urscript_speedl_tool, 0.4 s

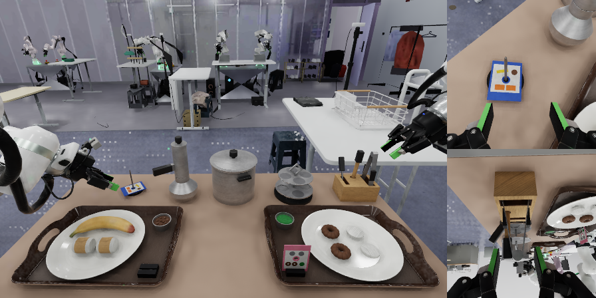R 561 374 740, -68 74 2, -4 -1 -100, 52. L -403 483 730, 62 68 38, 59 -10 -80, 80. Camera 555, -1 43 90, 100 2 0

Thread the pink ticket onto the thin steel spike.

speedl(in_tool([0.000, 0.000, 0.000, 0.00, 0.00, 0.00]), a=5) # right
rq_move(106) # right
speedl(in_tool([0.027, 0.263, 0.022, -0.19, -0.72, -0.65]), a=5) # left
rq_move(27) # left
